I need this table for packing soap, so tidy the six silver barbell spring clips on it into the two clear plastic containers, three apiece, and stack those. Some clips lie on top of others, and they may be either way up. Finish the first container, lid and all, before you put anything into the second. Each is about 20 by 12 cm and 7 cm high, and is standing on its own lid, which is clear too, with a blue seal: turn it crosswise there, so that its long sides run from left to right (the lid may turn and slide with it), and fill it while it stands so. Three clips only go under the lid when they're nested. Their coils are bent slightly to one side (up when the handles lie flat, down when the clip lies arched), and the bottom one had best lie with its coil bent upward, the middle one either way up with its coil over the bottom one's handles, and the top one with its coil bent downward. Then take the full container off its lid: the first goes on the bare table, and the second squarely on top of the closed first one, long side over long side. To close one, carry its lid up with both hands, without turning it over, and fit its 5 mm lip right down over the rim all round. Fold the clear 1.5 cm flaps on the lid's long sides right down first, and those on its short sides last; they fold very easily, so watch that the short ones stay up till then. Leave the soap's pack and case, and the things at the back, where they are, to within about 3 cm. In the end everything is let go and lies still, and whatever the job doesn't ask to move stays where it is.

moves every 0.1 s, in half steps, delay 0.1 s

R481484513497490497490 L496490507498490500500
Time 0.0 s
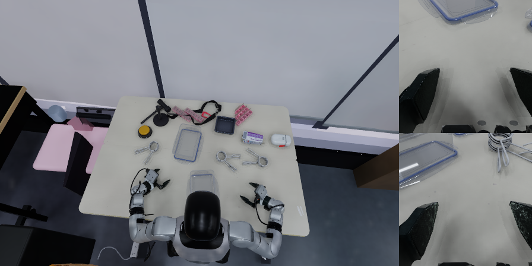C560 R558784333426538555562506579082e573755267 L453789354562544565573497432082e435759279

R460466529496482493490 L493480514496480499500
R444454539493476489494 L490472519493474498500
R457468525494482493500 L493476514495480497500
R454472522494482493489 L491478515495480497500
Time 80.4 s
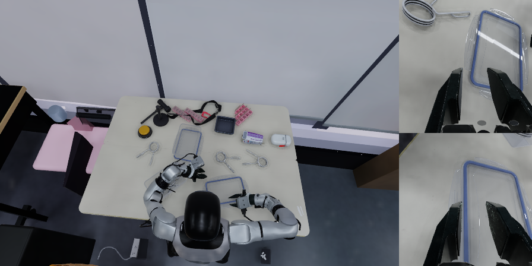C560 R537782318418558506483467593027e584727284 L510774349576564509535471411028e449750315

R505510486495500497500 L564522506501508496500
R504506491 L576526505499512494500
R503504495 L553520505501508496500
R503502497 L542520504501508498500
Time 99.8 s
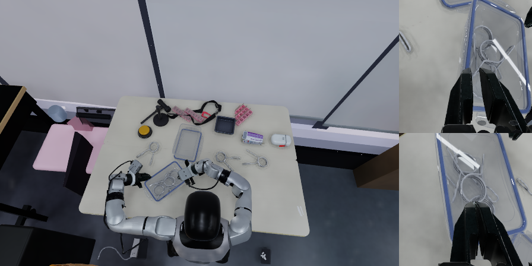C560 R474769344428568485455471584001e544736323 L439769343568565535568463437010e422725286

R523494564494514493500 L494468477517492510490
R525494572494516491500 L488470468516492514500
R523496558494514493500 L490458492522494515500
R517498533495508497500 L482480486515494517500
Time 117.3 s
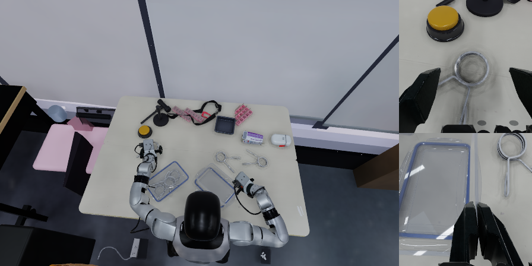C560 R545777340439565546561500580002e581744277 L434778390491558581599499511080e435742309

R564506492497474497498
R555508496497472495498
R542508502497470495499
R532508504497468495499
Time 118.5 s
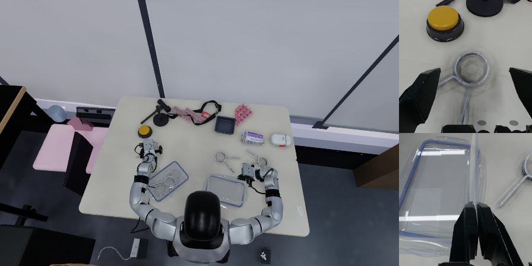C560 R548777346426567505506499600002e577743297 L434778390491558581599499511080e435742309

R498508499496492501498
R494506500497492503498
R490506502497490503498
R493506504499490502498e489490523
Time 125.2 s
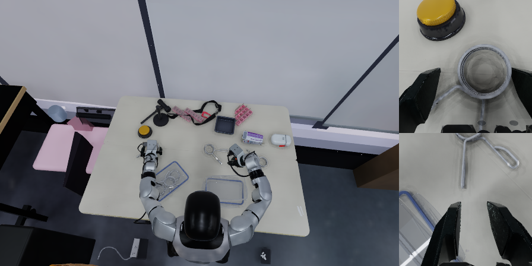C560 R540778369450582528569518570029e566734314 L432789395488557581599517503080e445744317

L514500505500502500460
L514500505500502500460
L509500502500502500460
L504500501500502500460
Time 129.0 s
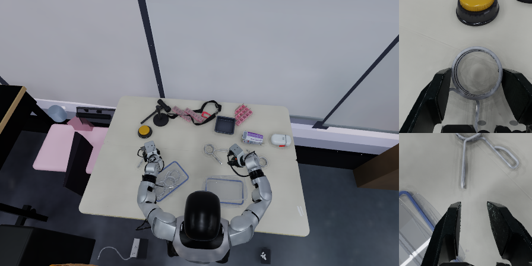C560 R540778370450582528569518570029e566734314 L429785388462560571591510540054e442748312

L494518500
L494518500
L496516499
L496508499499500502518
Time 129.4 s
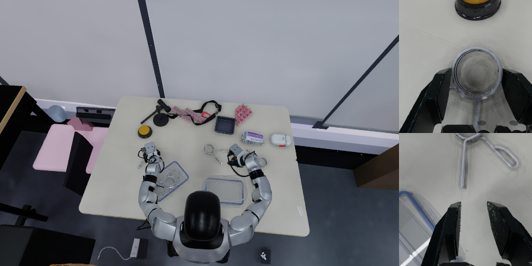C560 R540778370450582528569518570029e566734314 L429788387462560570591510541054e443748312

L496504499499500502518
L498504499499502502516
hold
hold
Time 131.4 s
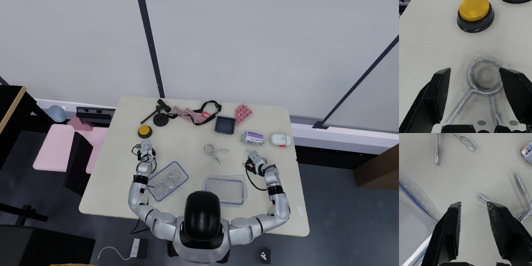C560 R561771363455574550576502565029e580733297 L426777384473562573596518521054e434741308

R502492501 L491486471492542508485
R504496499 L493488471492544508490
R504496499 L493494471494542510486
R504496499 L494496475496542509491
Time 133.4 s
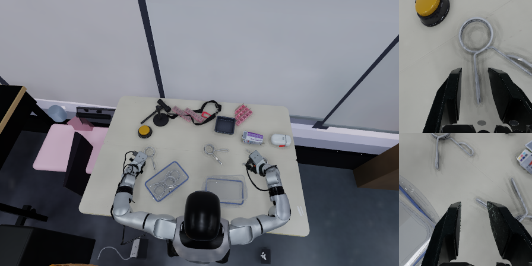C560 R561769364454572553576501565030e581732296 L422779371511568572584533456030e424731295

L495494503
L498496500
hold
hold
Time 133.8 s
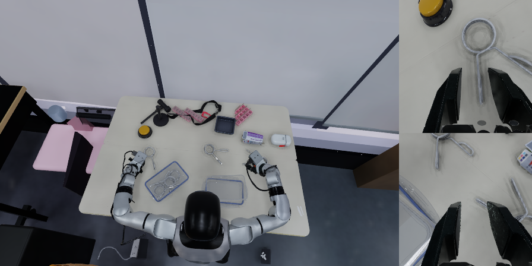C560 R561769364454572553576501565029e581732296 L422778372510568573584534457030e424732295

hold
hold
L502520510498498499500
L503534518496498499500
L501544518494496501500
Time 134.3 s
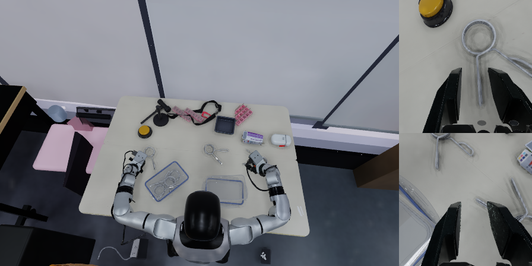C560 R561769364454572553576501565029e581732296 L423779373511567573585532458030e425732296

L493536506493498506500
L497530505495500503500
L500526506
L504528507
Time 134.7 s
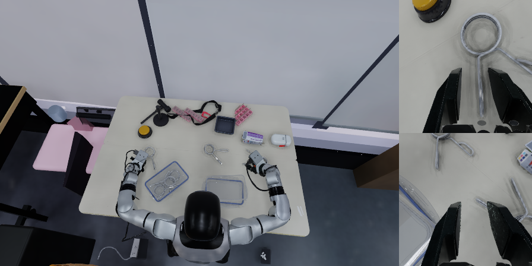C560 R561769364454572553576501565029e581732296 L422784375509569572585532459030e427736300

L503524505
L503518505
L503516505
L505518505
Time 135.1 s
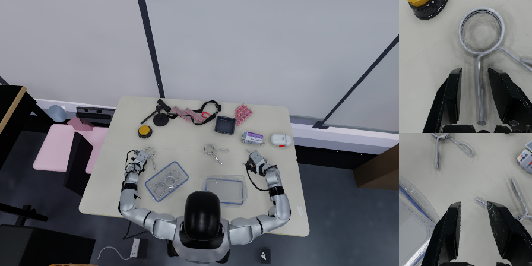C560 R561769364454572553576501565029e581732296 L422787376509569572585532459030e429739301

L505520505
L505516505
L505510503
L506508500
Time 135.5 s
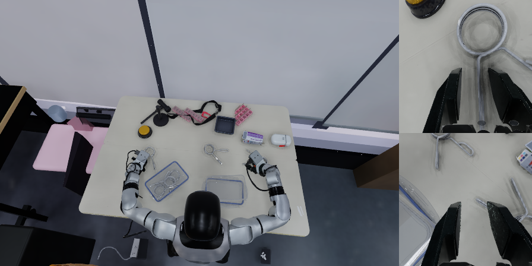C560 R561769364454572553576501565030e581732296 L422789377508569572585532459030e430740303

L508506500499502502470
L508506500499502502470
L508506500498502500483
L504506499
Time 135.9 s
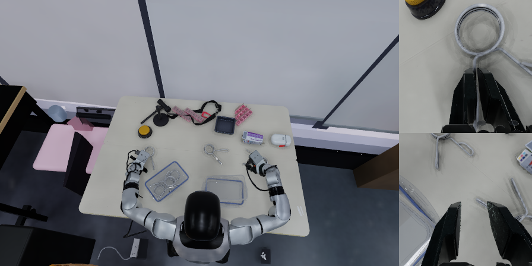C560 R561769364454572553576501565030e581732296 L422789377508569572585533459005e430740303

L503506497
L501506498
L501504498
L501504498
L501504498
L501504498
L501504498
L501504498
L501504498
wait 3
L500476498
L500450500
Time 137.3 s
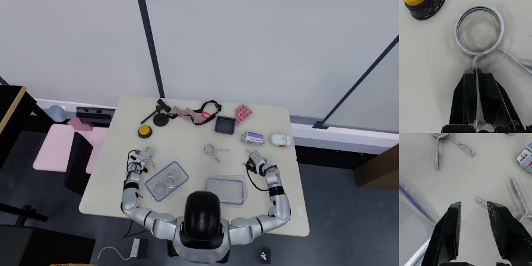C560 R561769364454572553576501565030e581732296 L422789377508569572585533459005e430740303

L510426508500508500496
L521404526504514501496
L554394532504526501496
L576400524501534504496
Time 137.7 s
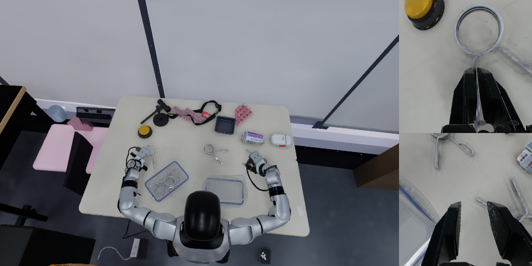C560 R561769364454572553576501565030e581732296 L426780378513572568582531452005e428735303

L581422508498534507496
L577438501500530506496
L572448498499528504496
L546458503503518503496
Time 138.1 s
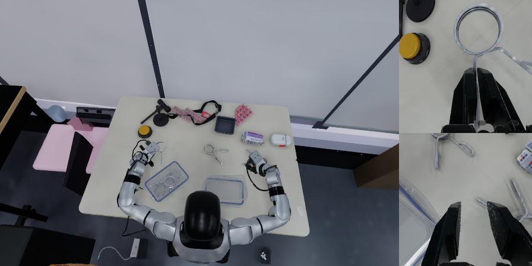C560 R561769364454572553576501565030e581732296 L441770378525575561570529435005e429729305

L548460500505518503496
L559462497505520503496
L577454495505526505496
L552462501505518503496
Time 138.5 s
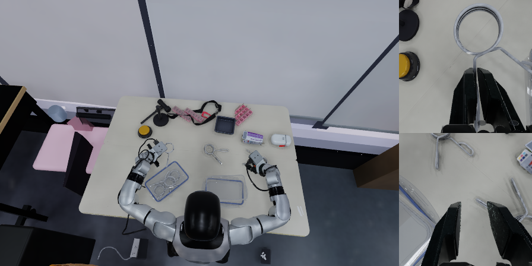C560 R561769364454572553576501565030e581732296 L451767376531577555561528426005e429728307

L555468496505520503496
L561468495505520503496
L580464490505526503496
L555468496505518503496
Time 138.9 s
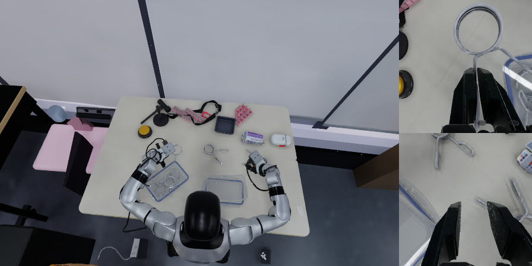C560 R561769364454572553576501565030e581732296 L462765374536579549551528418005e431727309

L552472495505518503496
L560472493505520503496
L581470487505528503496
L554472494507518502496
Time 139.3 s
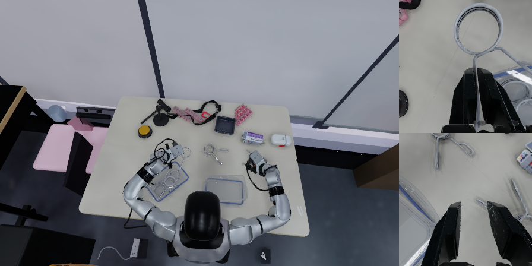C560 R561769364454572553576501565030e581732296 L473763370540581543539527412005e433726313

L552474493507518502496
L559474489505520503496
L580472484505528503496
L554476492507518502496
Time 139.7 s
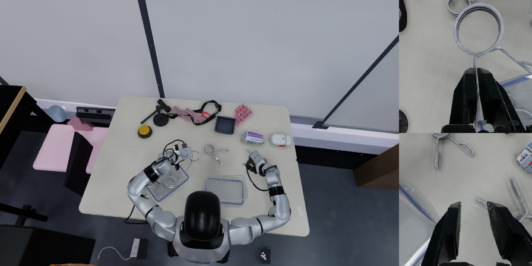C560 R561769364454572553576501565030e581732296 L483762367543583536527526407005e437726316

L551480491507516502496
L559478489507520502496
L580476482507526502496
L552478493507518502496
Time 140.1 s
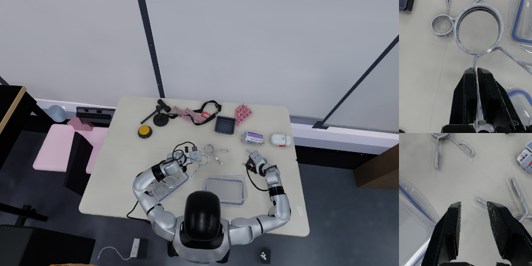C560 R561769364454572553576501565030e581732296 L494761362545584529515525404005e442725321

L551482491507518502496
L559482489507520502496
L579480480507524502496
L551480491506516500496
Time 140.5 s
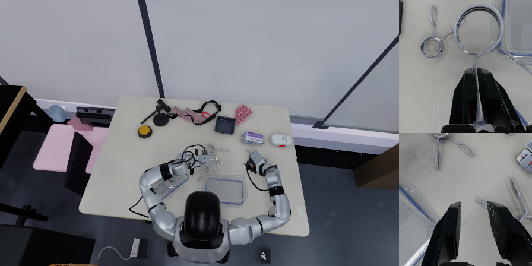C560 R561769364454572553576501565030e581732296 L507762357546586521498524403005e450725325

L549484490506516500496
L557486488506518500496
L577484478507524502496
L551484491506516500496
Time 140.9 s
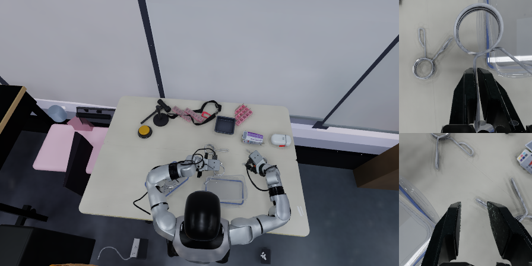C560 R561769364454572553576501565030e581732296 L515762352546588515488523403005e456724327

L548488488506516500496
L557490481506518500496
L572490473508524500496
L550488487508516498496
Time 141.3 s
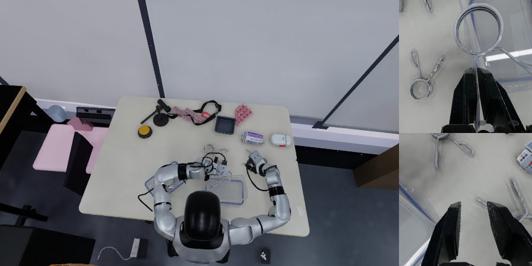C560 R561769364454572553576501565030e581732296 L526764346544589508474522406005e465724329

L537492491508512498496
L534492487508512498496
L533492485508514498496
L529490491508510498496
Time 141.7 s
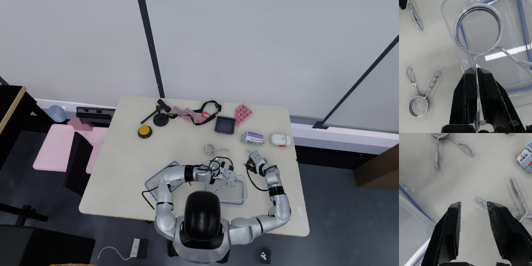C560 R561769364454572553576501565030e581732296 L531766341543590505466521408005e470724329

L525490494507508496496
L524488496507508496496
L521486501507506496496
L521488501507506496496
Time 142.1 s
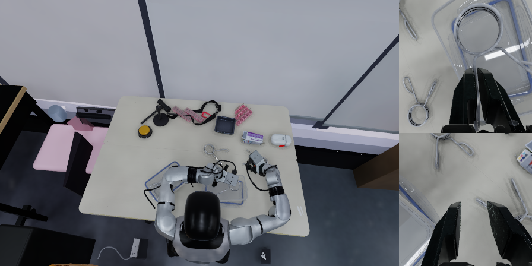C560 R561769364454572553576501565030e581732296 L533767339542591503463521410005e473725329

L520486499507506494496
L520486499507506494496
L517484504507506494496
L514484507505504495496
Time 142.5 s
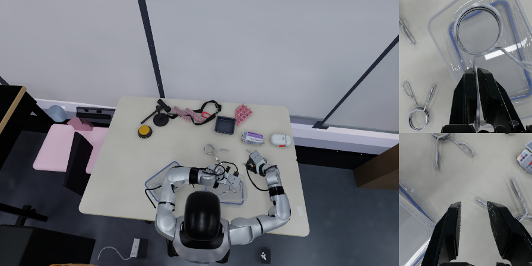C560 R561769364454572553576501565030e581732296 L534768337542591502460521411005e474725329

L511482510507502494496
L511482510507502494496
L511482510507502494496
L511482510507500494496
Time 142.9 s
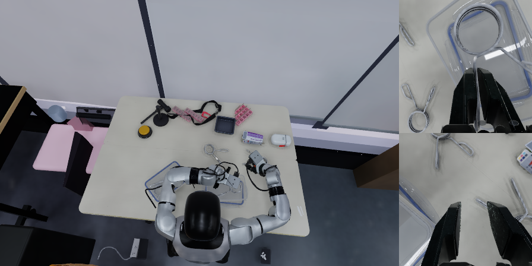C560 R561769364454572553576501565030e581732296 L535768337542591502459521411005e475725329

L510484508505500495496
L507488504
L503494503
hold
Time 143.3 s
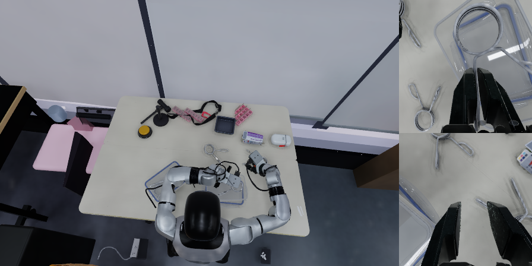C560 R561769364454572553576501565030e581732296 L536766338543590504459524412005e475724329

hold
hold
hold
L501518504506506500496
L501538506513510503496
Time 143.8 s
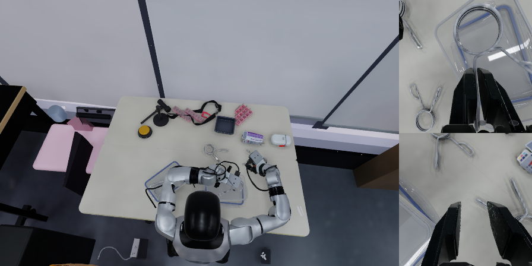C560 R561769364454572553576501565030e581732296 L536766338544590504459525412005e475725329

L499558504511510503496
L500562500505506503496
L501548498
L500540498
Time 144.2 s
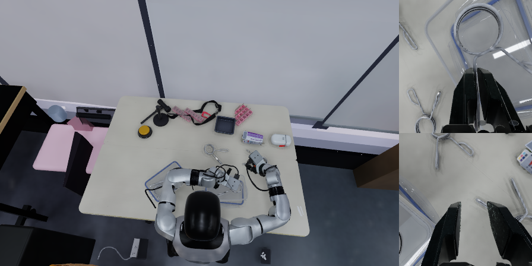C560 R561769364454572553576501565030e581732296 L536774339544590507455529415005e474729328

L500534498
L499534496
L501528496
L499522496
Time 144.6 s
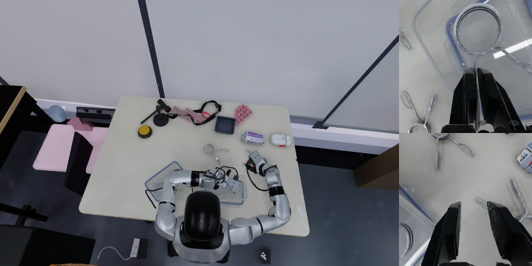C560 R561769364454572553576501565030e581732296 L536779340544590508456529415005e474732328

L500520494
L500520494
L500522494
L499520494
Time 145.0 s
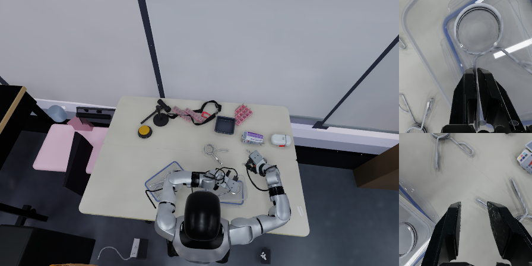C560 R561769364454572553576501565030e581732296 L536782340544590508456529415005e475733327

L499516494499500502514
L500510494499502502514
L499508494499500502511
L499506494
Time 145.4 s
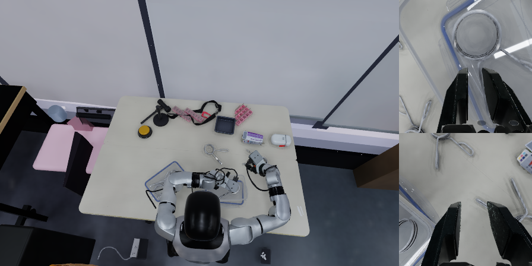C560 R561769364454572553576501565030e581732296 L536784340543590508456529415017e475734327

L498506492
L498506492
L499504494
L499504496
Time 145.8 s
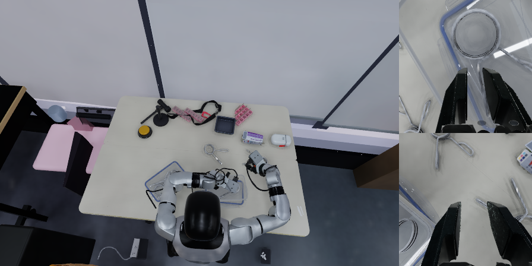C560 R561769364454572553576501565030e581732296 L536784340543590508456529415017e475734327

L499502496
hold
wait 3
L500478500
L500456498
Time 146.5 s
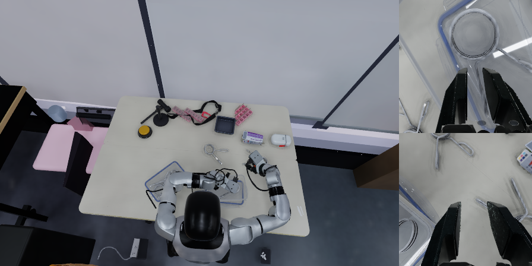C560 R561769364454572553576501565030e581732296 L536784339543590508455528415017e475734327

L500430500
L496418501497498497500
L496440501
L470458497485490491500
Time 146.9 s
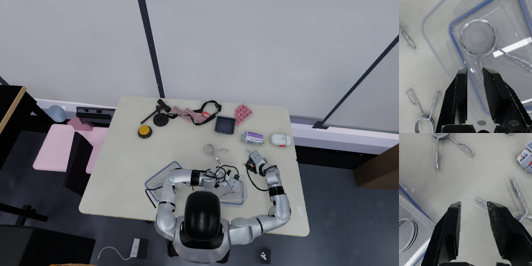C560 R561769364454572553576501565030e581732296 L536773339543590508455528415017e474729328

L445468495476484488500
L446472497479484489500
R472508511496500501500 L452472490480488487500
R446514522493500504500 L450472490480488485500
